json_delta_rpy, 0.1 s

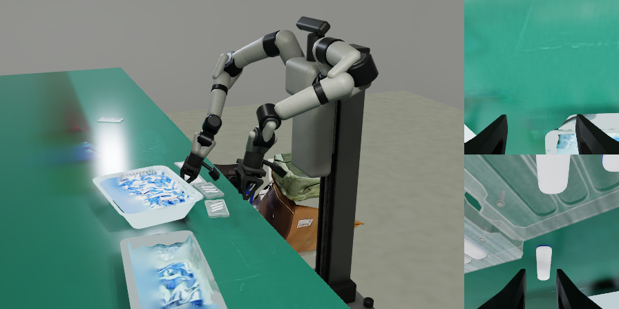R 431 -161 19, 40 -17 -90, 40 92 1, 21. L 357 294 160, 26 -1 -97, 7 100 1, 47. Camera 885 1717 839, -31 -89 -34, -95 33 0

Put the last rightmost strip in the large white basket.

{"right": {"position": {"x": -0.1, "y": -0.3, "z": -2.4}, "grip": 0.24}}
